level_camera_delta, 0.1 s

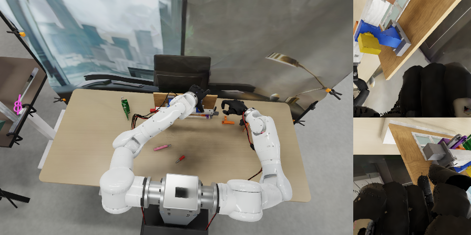R 287 1025 654, -80 61 1, -6 -5 -100, 10, tips -14 -143 199, -12 -155 192, -21 -125 110, -6 -125 109, 8 -117 98. L 137 960 675, 19 97 12, 32 -18 93, 93, tips -70 79 201, -52 215 201, -19 123 108, -9 124 93, 8 116 92. Camera 1262, 2 86 50, 100 -2 0

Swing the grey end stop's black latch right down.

R474482500505497485490t508493495i503507495r500500500l500500500 L483490502500500500501t501500500i500500500l500500500
